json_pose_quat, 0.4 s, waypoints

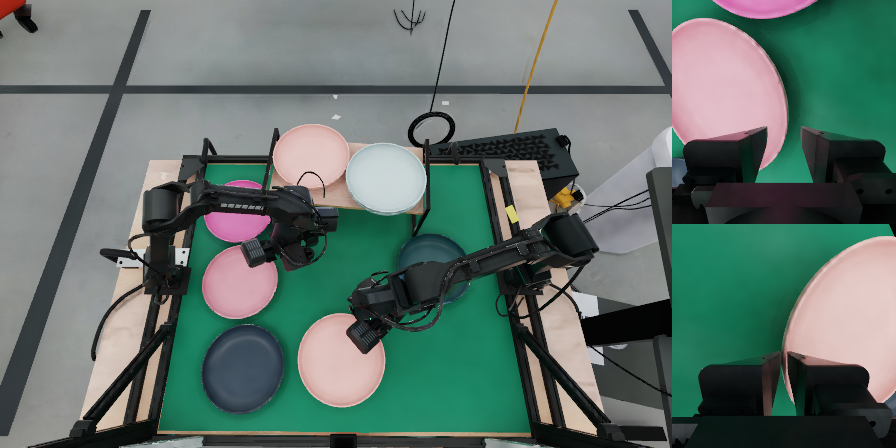R -139 -69 79, -25 29 -93, -61 70 38, 5. L 41 175 66, -18 33 -93, 46 -80 -38, 30. Camera -238 11 906, 41 1 -91, 1 -100 -1
{"right": {"position": [-0.139, -0.069, 0.079], "rotation": [0.068, 0.345, -0.919, -0.181], "gripper": 0.005}, "left": {"position": [0.041, 0.175, 0.066], "rotation": [0.188, -0.948, -0.251, 0.047], "gripper": 0.030}}

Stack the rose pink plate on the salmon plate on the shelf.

{"right": {"position": [-0.140, -0.073, 0.049], "rotation": [0.070, 0.345, -0.917, -0.187], "gripper": 0.000}, "left": {"position": [0.036, 0.186, 0.039], "rotation": [0.189, -0.948, -0.252, 0.047], "gripper": 0.029}}
